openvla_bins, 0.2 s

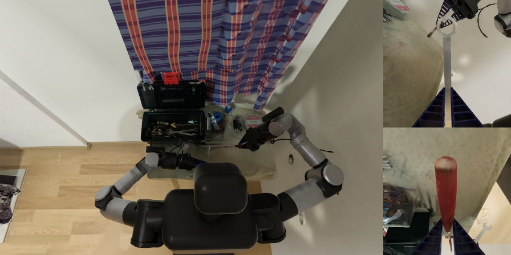R 262 99 1105, -39 41 83, 2 90 -43, 17. L 73 189 1085, 99 4 16, 14 30 -94, 10. Camera 1185, -1 -43 -90

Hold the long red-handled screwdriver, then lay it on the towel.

128 128 128 128 128 128 0 128 128 128 128 128 128 0
